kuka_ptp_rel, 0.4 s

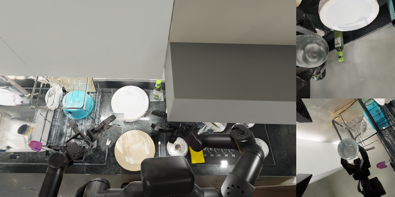R joints -70 -41 125 -93 73 48 -46, 409 29 246, 20 94 28, -87 5 48, 98. L joints 31 48 22 -117 129 39 4, 405 230 235, 68 -70 -24, 7 -26 96, 66. Camera 36 54 1279, 43 -1 -90, -1 -100 1

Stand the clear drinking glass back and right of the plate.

L: PTP_REL {A1 -5.60, A2 -9.38, A3 -10.74, A4 -0.13, A5 4.59, A6 -4.34, A7 1.16}
L: GRIP(24.7)
